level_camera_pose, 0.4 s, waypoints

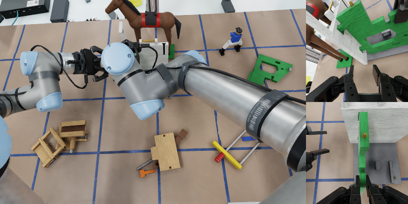R -107 661 386, -1 94 35, 100 0 3, 13. L -202 677 474, 70 60 38, 2 51 -86, 39. Camera 791, -5 91 40, 100 5 0
R473665347499594535600500503013 L449669369570560538502551414039

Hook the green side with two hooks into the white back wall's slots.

R473665348499594535600500503000
